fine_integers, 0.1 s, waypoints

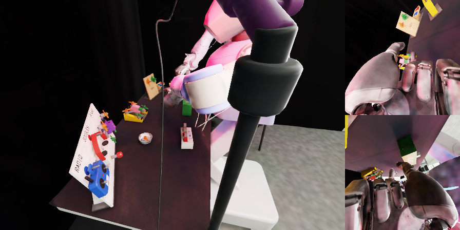R 329 -274 150, 6 39 -92, -89 -39 -22, 17, tips -49 -75 197, -45 -99 196, -28 -75 101, -8 -76 93, 11 -84 84. L 402 -1 187, 30 -94 -17, 8 20 -98, 29, tips -48 76 195, -46 114 194, -28 79 96, -7 80 91, 13 87 82. Camera 236 816 597, 12 -82 -55, -99 -15 0
32868,-27357,15006,-23422,14605,2282,1714,-4886,-7532,19698,-4494,-9894,19599,-2818,-7454,10084,-841,-7604,9285,1127,-8390,8368,40237,-66,18731,-1830,21979,-18089,2943,-4825,7577,19512,-4639,11354,19409,-2767,7877,9630,-684,8017,9073,1253,8656,8221

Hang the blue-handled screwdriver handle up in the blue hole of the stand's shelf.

34318,-28963,15406,-21806,16224,2553,1952,-4879,-7546,19692,-4488,-9878,19592,-2813,-7448,10091,-843,-7606,9283,1127,-8390,8368,39818,-1341,19531,-1464,22129,-18091,3221,-4776,7680,19479,-4633,11338,19404,-2767,7877,9629,-684,8017,9073,1251,8660,8217
